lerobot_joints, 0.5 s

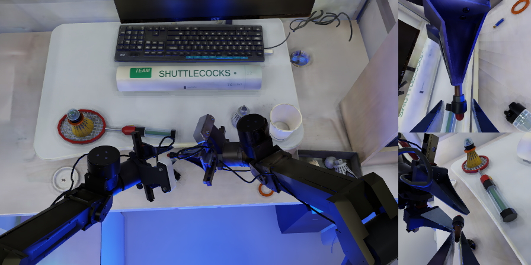R joints 28 102 52 23 -47 -3, 333 26 123, 17 93 -33, 90 -28 -34, 7. L joints -21 87 34 28 30 66, 340 64 113, 51 -77 -37, -69 -12 -71, 33. Camera 14 5 909, 43 -2 -90, -5 -100 -1
{"right_j1.pos": 28.3, "right_j2.pos": 102.3, "right_j3.pos": 52.4, "right_j4.pos": 22.7, "right_j5.pos": -47.1, "right_j6.pos": -3.0, "right_grip.pos": 8, "left_j1.pos": -21.3, "left_j2.pos": 86.7, "left_j3.pos": 34.4, "left_j4.pos": 28.4, "left_j5.pos": 30.4, "left_j6.pos": 66.3, "left_grip.pos": 38}

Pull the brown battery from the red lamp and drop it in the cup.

{"right_j1.pos": 27.4, "right_j2.pos": 101.1, "right_j3.pos": 51.7, "right_j4.pos": 21.7, "right_j5.pos": -48.0, "right_j6.pos": -3.7, "right_grip.pos": 0, "left_j1.pos": -21.6, "left_j2.pos": 86.5, "left_j3.pos": 34.0, "left_j4.pos": 28.7, "left_j5.pos": 29.8, "left_j6.pos": 66.0, "left_grip.pos": 0}
